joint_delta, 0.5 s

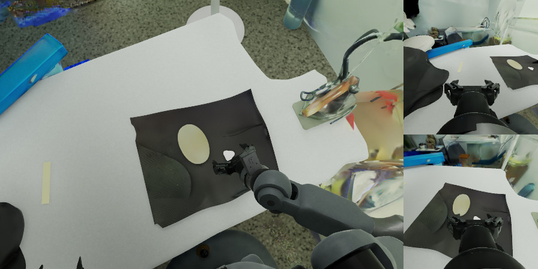R joints -84 46 8 131 67 -41 51, 381 -213 90, 64 4 -77, 6 -100 0, 102. L joints 129 -71 -75 -135 -28 31 32, 295 352 178, 77 -21 -60, -27 -96 -1, 102. Camera 159 -12 1159, 28 -14 -95, -45 -89 0

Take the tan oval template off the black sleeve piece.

R716638315365624511713500
